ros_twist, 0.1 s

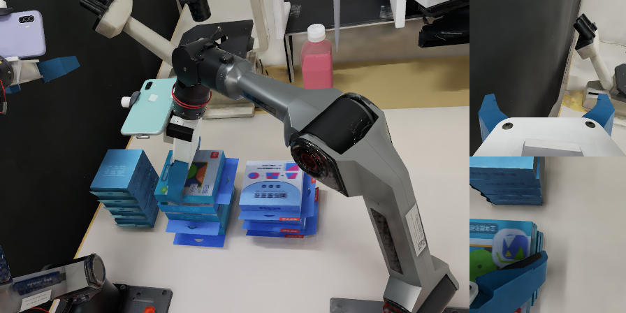R 232 131 128, 1 43 -90, 100 -1 0, 117. L 350 409 323, 84 25 -49, 31 -95 4, 128. Camera -256 -188 761, 62 26 -74, 16 -97 -21

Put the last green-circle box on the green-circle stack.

right_twist: {linear: {x: 0.004, y: 0.000, z: -0.001}, angular: {x: 0.00, y: 0.00, z: 0.00}}
right_gripper: {position: 0.079}
left_twist: {linear: {x: 0.000, y: 0.000, z: 0.000}, angular: {x: 0.00, y: 0.00, z: 0.00}}
left_gripper: {position: 0.128}
